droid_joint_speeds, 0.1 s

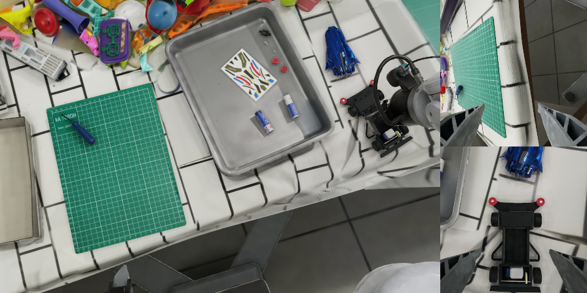R joints 1 5 -37 -107 78 40 1, 303 -409 74, 26 8 -96, 26 -97 -1, 72. L joints 165 -82 -83 -128 95 2 -5, 145 149 43, 73 -13 -67, -66 12 -74, 58. Camera 95 -18 1105, 22 -7 -97, -29 -96 0

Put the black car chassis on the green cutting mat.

[-0.14, -0.40, -0.25, 0.33, 0.23, -0.48, -0.11, 0.08, 0.00, 0.00, 0.00, 0.00, 0.00, 0.00, 0.00, 0.26]
